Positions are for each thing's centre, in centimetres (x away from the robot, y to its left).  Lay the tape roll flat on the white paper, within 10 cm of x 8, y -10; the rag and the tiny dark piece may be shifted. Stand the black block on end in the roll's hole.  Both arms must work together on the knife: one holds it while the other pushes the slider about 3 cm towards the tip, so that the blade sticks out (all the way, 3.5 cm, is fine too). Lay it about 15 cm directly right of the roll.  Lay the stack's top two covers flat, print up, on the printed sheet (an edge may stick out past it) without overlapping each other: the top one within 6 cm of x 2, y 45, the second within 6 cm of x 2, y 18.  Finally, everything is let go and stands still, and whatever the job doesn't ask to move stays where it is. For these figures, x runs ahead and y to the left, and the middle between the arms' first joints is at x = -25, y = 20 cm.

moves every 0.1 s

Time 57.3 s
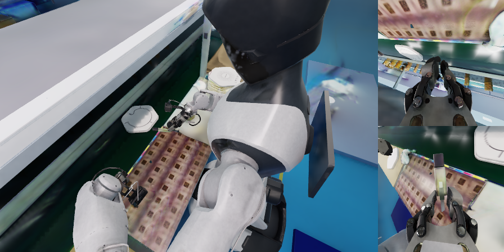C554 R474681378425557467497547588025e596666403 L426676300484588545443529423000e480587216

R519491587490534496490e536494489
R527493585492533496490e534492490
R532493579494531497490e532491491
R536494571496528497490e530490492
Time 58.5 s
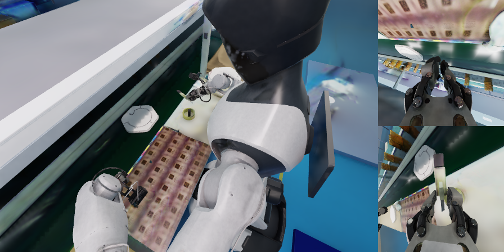C554 R499675433425563519560555558025e619659397 L426676300484588545443529423000e480587216

hold
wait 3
R504507504502500497490e501499502
R515525514508499489490e505495506
R531545525514497480490e510490510
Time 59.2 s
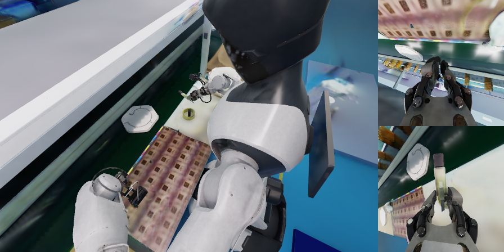C554 R503681437431568524565543563025e620657398 L426676300484588545443529423000e480587216

R544555533517496473490e513487513
R551554536518496471490e512486514
R547542532516496475490e511487512
R533527520510497483490e507491508
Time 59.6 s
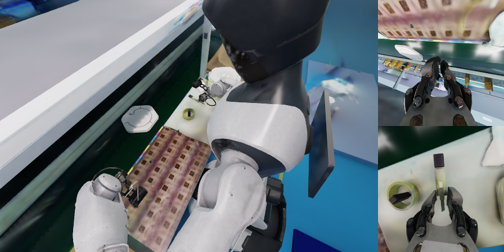C554 R521700450456581539570503572025e624653403 L426676300484588545443529423000e480587216

R514512508503499493490e503496504
R503503501
hold
hold
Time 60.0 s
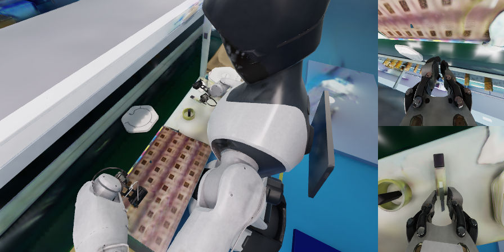C554 R523702451459582540569499572025e625652403 L426676300484588545443529423000e480587216

hold
R501506500
R501511500
R500509500
R500509500
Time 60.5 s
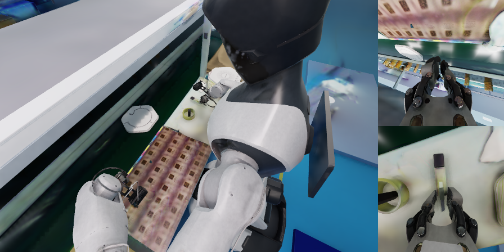C554 R523705452459582540569499572025e625652403 L426676300484588545443529423000e480587216

R499509500
R500509499
R500504500500500500521
R499501500501500500521
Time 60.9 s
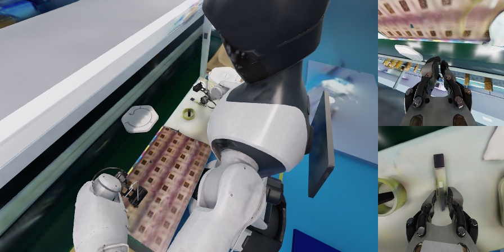C554 R524707452460582540569499572034e624653402 L426676300484588545443529423000e480587216

R499500500501500500518
hold
hold
hold
hold
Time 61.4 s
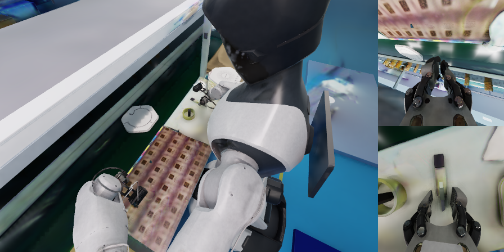C554 R524707451460582540569499572045e624653402 L426676300484588545443529423000e480587216

R500494500500500500517
R500488500500500500517
R500485501500500500510
R501486501500500500518
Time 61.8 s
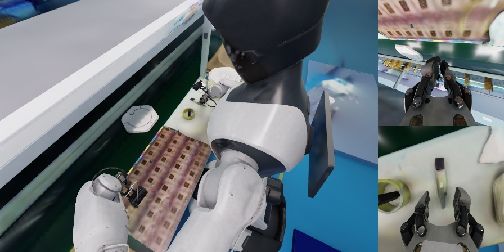C554 R523703451459582540569499572061e624652403 L426676300484588545443529423000e480587216

R501486500500500500517
R501486500500500500511
R501492500
R501498500
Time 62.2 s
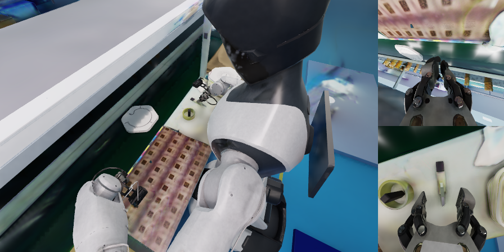C554 R523698452459581541569499572078e625651404 L426676300484588545443529423000e480587216

hold
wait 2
R502500500498501500500e501500500
R506499501495505502500e502500495
R511497504492510506500e505501488
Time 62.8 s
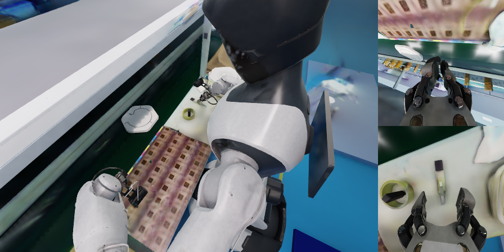C554 R524698452459582539571502570078e625651404 L426676300484588545443529423000e480587216

R516497504488515509500e508501481
R523495507486520511500e510500476
R529492509485523512500e511499471
R536490510484526513500e512498468
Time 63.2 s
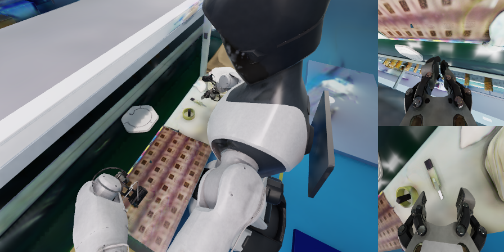C554 R532696454456583533585526546078e629651395 L426676300484588545443529423000e480587216

R541489511485527513500e512496466
R546488512486527512500e511494466
R547486511487526511500e510492467
R547485510489524510500e509491469
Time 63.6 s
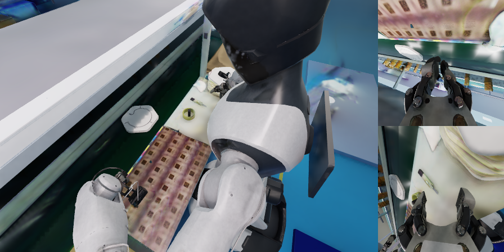C554 R548690458453582533587548505078e633649381 L426676300484588545443529423000e480587216

R544485508491522508500e508490471
R539487506494518506500e506491476
R529489503496513505500e504493481
R519494502497508503500e502495488
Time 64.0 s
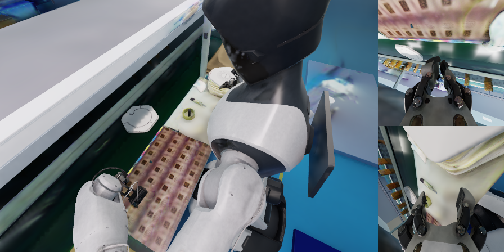C554 R564685461453581536579556477078e636646371 L426676300484588545443529423000e480587216

R508497501499503501500e501498495
R503499501
hold
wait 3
R505501504499503502500e499501497
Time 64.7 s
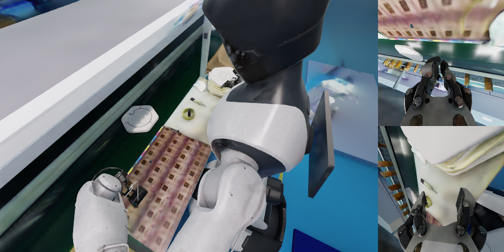C554 R565684461453581537578557474078e636645370 L426676300484588545443529423000e480587216

R519504514498510506500e498501492
R539507528498519511500e497501487
R557508535498526514500e496500484
R568508534499529514500e496500483
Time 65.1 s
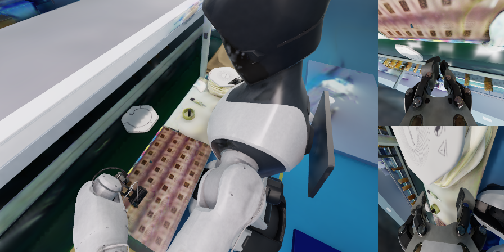C554 R578686470451575545561566457078e635646367 L426676300484588545443529423000e480587216

R566507527500527512500e496500485
R547505515500518508500e497500490
R521502505500507503500e499500496
R505500502
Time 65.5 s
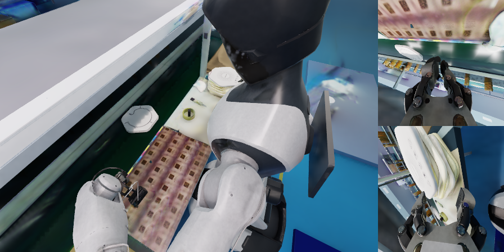C554 R597688478456569557540572444078e634646362 L426676300484588545443529423000e480587216

hold
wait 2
R498503504
R496507508
R494510509
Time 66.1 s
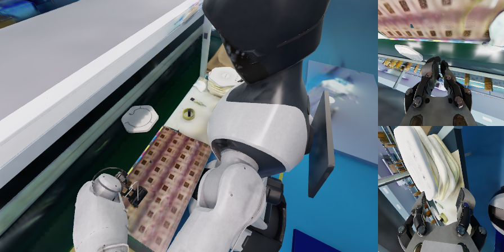C554 R597689480456569557540572444078e633646364 L426676300484588545443529423000e480587216

R494510510500501500500
R494510510
R494509509e503499510
R496509505e504497506
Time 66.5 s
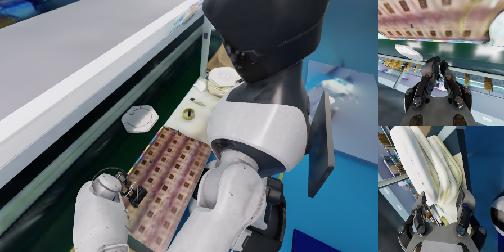C554 R595693483456569558539573444078e633648367 L426676300484588545443529423000e480587216

R499511501
R502508496
R505504493
R508504489
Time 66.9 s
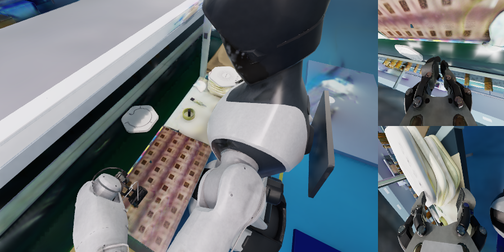C554 R595694483456568558539573444079e634647367 L426676300484588545443529423000e480587216

R509504488
R509503487
R509503487
R506503492
